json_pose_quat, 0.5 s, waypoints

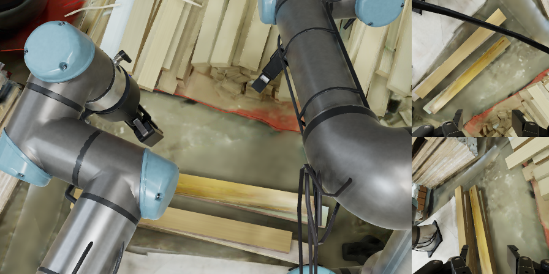R 416 -230 219, -28 66 -70, 57 -47 -67, 54. L 343 8 340, 9 -28 -95, 95 33 0, 68. Camera -106 28 1263, 39 -11 -92, -27 -96 0
{"right": {"position": [0.416, -0.230, 0.219], "rotation": [0.389, -0.857, -0.337, 0.008], "gripper": 0.054}, "left": {"position": [0.343, 0.008, 0.340], "rotation": [0.122, 0.573, 0.805, -0.089], "gripper": 0.068}}

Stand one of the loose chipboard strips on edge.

{"right": {"position": [0.419, -0.229, 0.205], "rotation": [0.409, -0.839, -0.358, 0.031]}, "left": {"position": [0.326, -0.046, 0.281], "rotation": [0.053, 0.822, 0.561, -0.079]}}
